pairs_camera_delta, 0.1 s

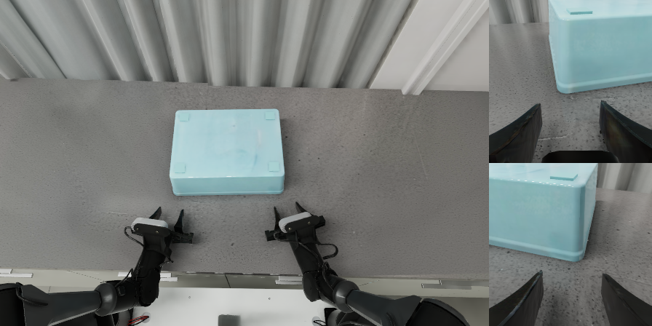R 113 125 804, -24 -64 73, 97 -23 12, 54. L -195 134 795, 14 -67 73, 99 14 -6, 54. Camera 805, 1 -46 -89

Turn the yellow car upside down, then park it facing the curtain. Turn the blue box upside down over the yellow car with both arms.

done
